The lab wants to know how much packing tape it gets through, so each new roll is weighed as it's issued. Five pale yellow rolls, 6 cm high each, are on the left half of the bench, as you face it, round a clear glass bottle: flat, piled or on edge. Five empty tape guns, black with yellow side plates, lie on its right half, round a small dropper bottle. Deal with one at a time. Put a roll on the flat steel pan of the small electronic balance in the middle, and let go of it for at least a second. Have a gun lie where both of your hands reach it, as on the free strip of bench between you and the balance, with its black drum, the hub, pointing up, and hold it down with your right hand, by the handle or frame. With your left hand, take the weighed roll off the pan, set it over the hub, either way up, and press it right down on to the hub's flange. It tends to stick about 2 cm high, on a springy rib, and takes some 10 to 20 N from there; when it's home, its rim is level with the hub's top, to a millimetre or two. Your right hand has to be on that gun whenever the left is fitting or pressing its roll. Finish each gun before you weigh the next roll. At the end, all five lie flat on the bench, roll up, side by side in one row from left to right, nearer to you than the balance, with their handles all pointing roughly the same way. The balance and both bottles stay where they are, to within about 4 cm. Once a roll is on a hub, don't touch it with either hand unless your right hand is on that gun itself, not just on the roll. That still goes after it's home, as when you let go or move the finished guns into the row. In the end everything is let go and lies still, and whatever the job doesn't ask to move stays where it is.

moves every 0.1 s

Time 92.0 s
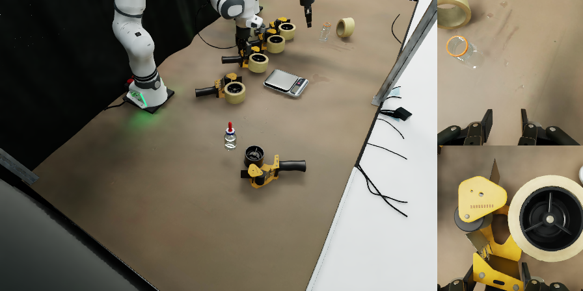C553 R522701549499600500539500408059e440559513 L623683594530595496485501401040e563554685

R470498449 L554498543498491487500
R476497460 L554497542498491487500
R480497467 L555497541499490487500
R489503479 L555498542499490486500
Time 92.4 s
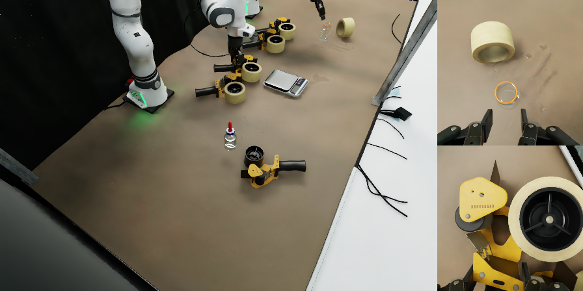C553 R513702534499600500539500408059e434555506 L646682612548588500500501400040e566554689

R492508485 L554498541500491486500
R496509492 L553508538500492487500
R498509494 L552517535500492488500
R502503497500500500517 L538531521500495492500
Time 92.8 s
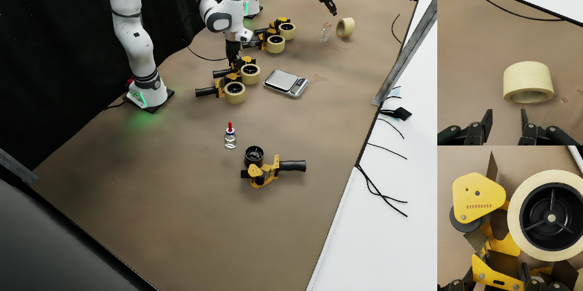C553 R510706531499600500539500408059e435555506 L667688628562578508512501401040e572557686

R504500498500499499517 L525537510500497496500
R504499498500499499517 L512530501
R501500497500500499511 L509518500
R499499498 L504504499
